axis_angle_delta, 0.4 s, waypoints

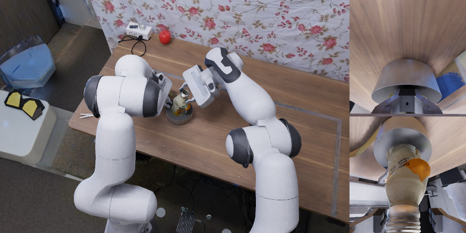R 557 205 163, -58 66 -48, -76 -65 4, 56. L 546 281 62, 0 -65 -76, 100 1 0, 0. Camera -143 2 1225, 47 17 -86, 33 -94 0

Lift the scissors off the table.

right position: 1.7 -1.9 1.4; rotation: -0.38 -0.86 -0.34 0.1; gripper: 7.8
left position: -0.2 1.7 1.8; rotation: 1.00 0.00 0.08 0.3
